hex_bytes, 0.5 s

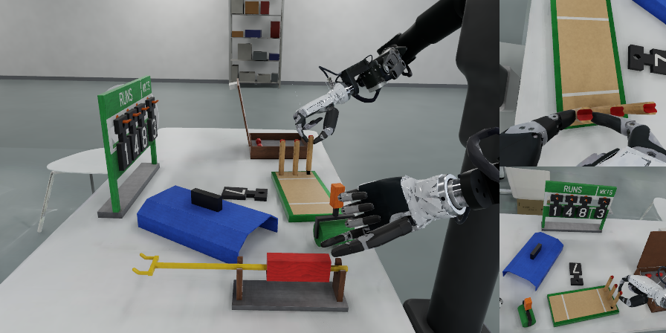R 155 267 881, -16 84 -52, -98 -18 0, 12, tips -1 110 196, -2 156 203, -11 117 143, -31 122 144, -48 130 145. L 121 287 444, -82 52 -23, 1 42 91, 68, tips 26 86 198, 27 178 208, 31 119 145, 49 121 142, 66 128 140. Camera 370, 1 36 93, 100 -1 0

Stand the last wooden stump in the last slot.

7E87EF820800800800FB18008008008008008008008008008008008008008008008008008008008008003F3800800800800800800800800800800800800800800800
